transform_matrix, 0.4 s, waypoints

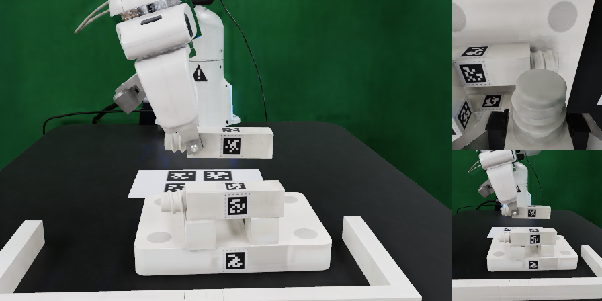R 482 -37 121, 1 29 -96, -100 5 1, 30. Camera 1014 -67 261, -95 12 -28, 12 99 1
matrix: -0.052 -0.999 0.009 0.482 -0.955 0.053 0.292 -0.037 -0.292 0.007 -0.956 0.121; gripper: 0.030

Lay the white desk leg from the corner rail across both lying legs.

matrix: -0.046 -0.999 0.010 0.498 -0.949 0.047 0.311 -0.036 -0.311 0.005 -0.950 0.115; gripper: 0.000
